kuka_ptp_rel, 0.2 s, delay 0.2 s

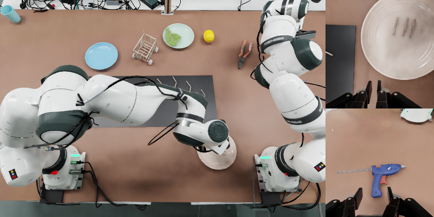R joints -145 -73 112 -77 37 76 133, 527 -658 93, -66 -15 -74, -22 98 0, 54. L joints -64 38 -24 -98 31 130 -21, 100 -136 77, 15 0 -99, -98 -12 -15, 15. Camera -105 33 1017, 36 0 -93, 1 -100 0

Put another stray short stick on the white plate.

R: GRIP(53.9)
L: PTP_REL {A1 2.34, A2 -3.49, A3 0.03, A4 -5.48, A5 -1.58, A6 2.45, A7 -0.95}
L: GRIP(15.5)
